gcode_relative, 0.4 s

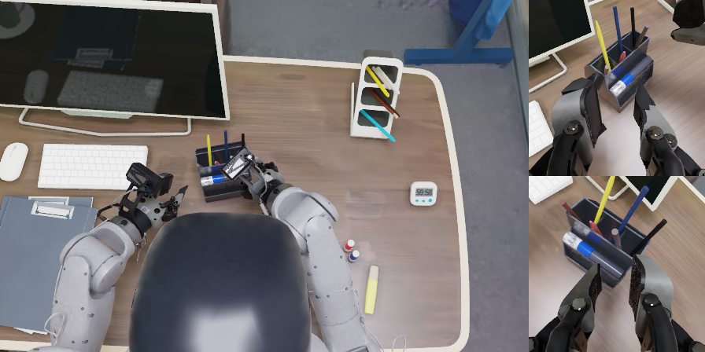R 471 9 223, 65 55 -52, 72 -68 17, 26. L 413 153 256, 78 -50 -38, -54 -84 0, 26. Camera 52 -50 1263, 36 1 -93, 3 -100 0

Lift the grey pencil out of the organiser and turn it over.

T1 G91 G1 X31.8 Y26.0 Z-27.2 A-1.6 B-0.2 C-0.3 S24.9
T2 G91 G1 X0.2 Y-0.2 Z0.3 A0.0 B0.0 C0.0 S25.1
